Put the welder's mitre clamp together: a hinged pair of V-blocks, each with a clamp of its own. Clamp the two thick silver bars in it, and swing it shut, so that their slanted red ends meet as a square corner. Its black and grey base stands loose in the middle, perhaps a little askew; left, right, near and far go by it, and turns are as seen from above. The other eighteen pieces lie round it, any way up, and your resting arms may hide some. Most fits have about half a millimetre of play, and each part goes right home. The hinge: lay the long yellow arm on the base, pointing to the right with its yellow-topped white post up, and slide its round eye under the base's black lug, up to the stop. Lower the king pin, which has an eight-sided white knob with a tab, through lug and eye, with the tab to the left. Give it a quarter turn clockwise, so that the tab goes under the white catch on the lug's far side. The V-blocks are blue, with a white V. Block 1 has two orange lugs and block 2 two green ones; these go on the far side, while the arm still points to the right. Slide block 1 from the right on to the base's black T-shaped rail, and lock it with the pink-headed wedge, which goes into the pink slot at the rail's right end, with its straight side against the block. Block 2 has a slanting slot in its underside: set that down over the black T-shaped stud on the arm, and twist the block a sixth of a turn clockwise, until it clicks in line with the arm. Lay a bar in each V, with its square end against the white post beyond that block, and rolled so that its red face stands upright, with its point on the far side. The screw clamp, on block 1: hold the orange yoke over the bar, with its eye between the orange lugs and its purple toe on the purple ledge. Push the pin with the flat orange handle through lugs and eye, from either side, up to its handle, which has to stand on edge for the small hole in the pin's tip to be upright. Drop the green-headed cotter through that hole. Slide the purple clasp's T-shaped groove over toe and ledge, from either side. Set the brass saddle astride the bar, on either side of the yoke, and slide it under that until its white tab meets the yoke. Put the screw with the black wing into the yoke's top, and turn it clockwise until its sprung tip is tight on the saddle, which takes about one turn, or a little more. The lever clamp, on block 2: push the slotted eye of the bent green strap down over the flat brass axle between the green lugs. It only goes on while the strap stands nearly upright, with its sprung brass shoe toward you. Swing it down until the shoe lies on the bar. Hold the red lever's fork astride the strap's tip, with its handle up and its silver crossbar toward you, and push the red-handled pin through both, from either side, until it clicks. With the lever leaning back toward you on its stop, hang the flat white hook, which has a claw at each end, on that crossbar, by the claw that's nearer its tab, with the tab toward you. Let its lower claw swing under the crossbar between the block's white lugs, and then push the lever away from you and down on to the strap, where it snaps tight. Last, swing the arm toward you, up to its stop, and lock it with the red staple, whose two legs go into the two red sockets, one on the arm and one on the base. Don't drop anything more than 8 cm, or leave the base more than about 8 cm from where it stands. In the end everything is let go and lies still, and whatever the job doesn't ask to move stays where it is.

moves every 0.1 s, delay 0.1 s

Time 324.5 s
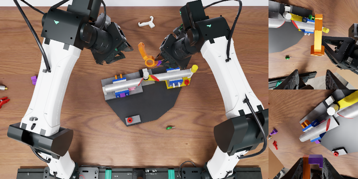C571 R524672335447585506573549453024 L500648332559579515570440539033

R483483480501497507490 L503505498
R484483480500497508490 L503505498
R486483483501497507490 L503504498
R488483485501498507490 L503505498
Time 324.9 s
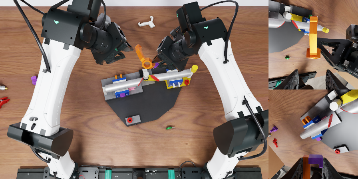C571 R522672333446584505573550454024 L500648332559579515570440539033

R490484486501498506490 L503504498
R491484486501498506490 L503505498
R491484486502498506490 L503504498
R491484486502498506490 L503505498
R491483486502498506490 L503504498
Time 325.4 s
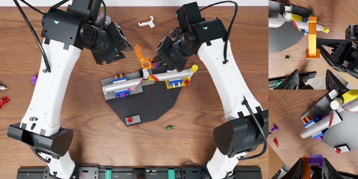C571 R521672333446584505573550453024 L500648332559579515570440539033

R491483487502498506490 L503504498
R490483487502498506490 L503504498
R490483487502498506490 L503504498
R491483487502498506490 L503504498
R491483487502498506490 L503504498
R491483487502498506490 L503504498
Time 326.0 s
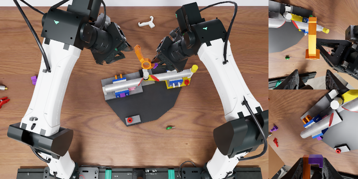C571 R521672333446584505573550453024 L500648332559579515570440539033

R491483487502498506490 L503504498
R491483487502498506490 L504504498
R491483487502498506490 L503504498
R492485489501498505490 L503504498
R495490492501498504490 L502504499
R497497496 L502504499
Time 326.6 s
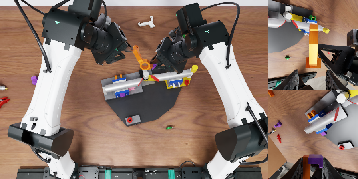C571 R519668330442581506571555456024 L501648331559579515570440539033

R499501498 L502504499
L502504499
L502504499
L502504499
L502503499
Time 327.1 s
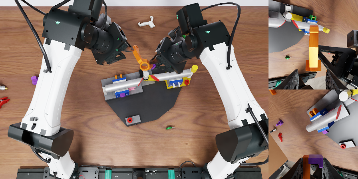C571 R519668330441581506571555456024 L501648331559580515570441539033

L501503499
L500503500
L500503500
L500503500
L503507501
L506511502
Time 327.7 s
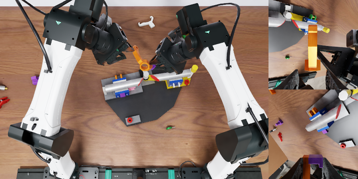C571 R519668330441581505571555455024 L501648331559580515570441539033

L509513502
L509512501500500501500
L508511500
L507510500
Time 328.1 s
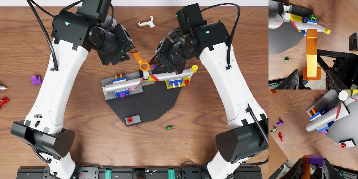C571 R519668330441581505571555455024 L505653333558580514571441539033

L504504498
L502500498
L502500498
L502500498
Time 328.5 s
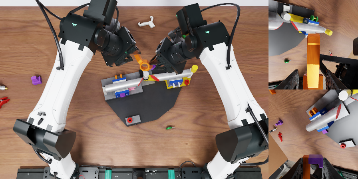C571 R519668330441581505571555455024 L506656333558581514571442540033

L503500497
L503499498
L503499497
L503499497
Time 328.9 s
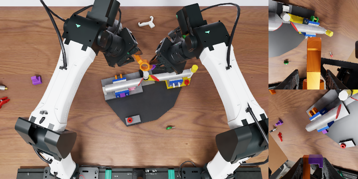C571 R519668330441581505571555455024 L508658334558581514571442540033

L503499497
L501497497
L499495497
L499493497
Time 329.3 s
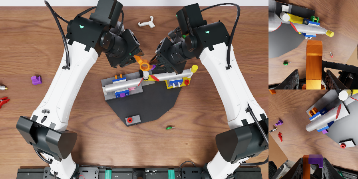C571 R519668330441581505571555456024 L509660334557581513571443540033

L499493497
L499493497
L499493497
L499493497
L499492497
L499493496
L499492497
L499492497
L499492497
L499492497
L499492497
L499492497
L499492497
L499492497
L499493497
L499496498
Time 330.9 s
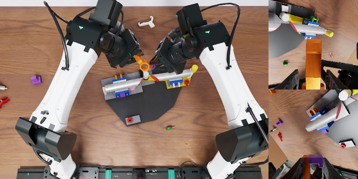C571 R519668330441581505571555456024 L509658333558580515571442539033

hold
hold
hold
L500501500500500501467
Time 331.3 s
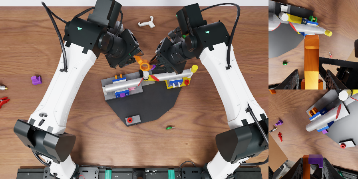C571 R519668330441581505571555456024 L509658333558580515571441539033

L500501500500500501467
L500500500500500501487
L500500500500500501487
L500500500500500500487
R500500500500500500515
R500500500500500500515
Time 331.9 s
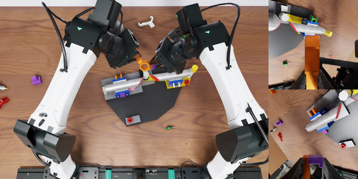C571 R519668330441581505571555456025 L509658333558580515571442539014

R500500500500500500513
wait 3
R504496500
R508491499
R512483499
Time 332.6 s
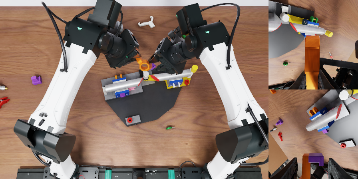C571 R519668329441581504571554456038 L508658333557581515571442539014

R515475502
R517470505503501501500
R518473506
R513481507504499500500 L499499500
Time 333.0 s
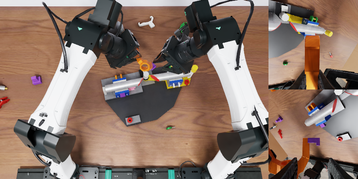C571 R524659327441581504571554455038 L509658333558580515571442539014

R508490509505497498500 L498499500499501499490
R505496508505496497500 L498499500
R506498508505496496500 L499499500
R508499508506495494500
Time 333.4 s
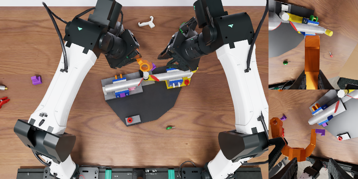C571 R526654327441580507573557462038 L509658333558580514571442539014

R510498508507495493500
R511497509509494492500
R511498508510493491500 L500498502
R511497507512492490500 L499498503
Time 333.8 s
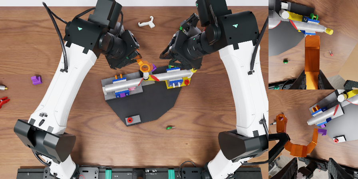C571 R528651327444582510577557472038 L509658332558580513571442539014

R511495505513491489500 L499500503
R511492502516489487500 L499501503
R510488501517489487500 L499502503
R508489500514491489500 L499502503
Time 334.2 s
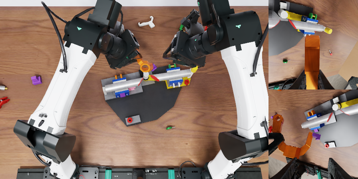C571 R530650327450585515585552487038 L509657332559580513571441538014

R506488499515491490500 L499502503
R505489499515491489500 L499502503
R504491499514491490500 L499502503
R504494498514491488500 L499502503
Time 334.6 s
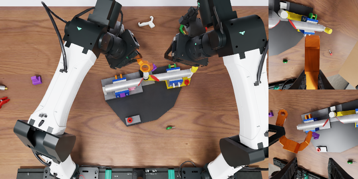C571 R530646326455586523589546503038 L509657332559580513571441538014

R504497499515490487500 L499502503
R503501499511493488500 L499502503
R505503501506496491500 L499502503
R505505503502499494500 L499502503
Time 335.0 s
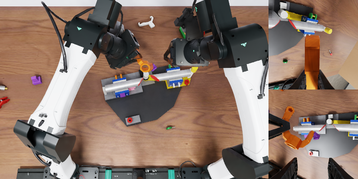C571 R530643324458586530591538518038 L509657332559580513571441538014

R505506504500500495500 L499502503
R504506504500501496500 L499502503
R503506504500501497500 L499502503
R503506504499501497500 L499502503
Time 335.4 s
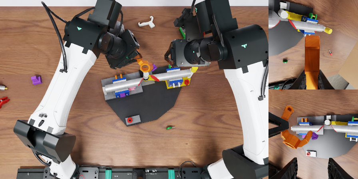C571 R531644325459586531591536519038 L509657332559580513571441538014

R503505503499501497500 L499502503
R503504503500502497500 L499502503
R503504503500502497500 L499502502
R503505503499502497500
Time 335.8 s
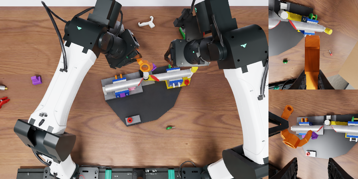C571 R530644325460586530591536519038 L509658332559580513571441539014

R503505503499502497500
R503504503499502497500
R503504503499502497500
R503504503
R502504503
R502504503
R502504503
R502504503
R502504503
R502504503
R501503503
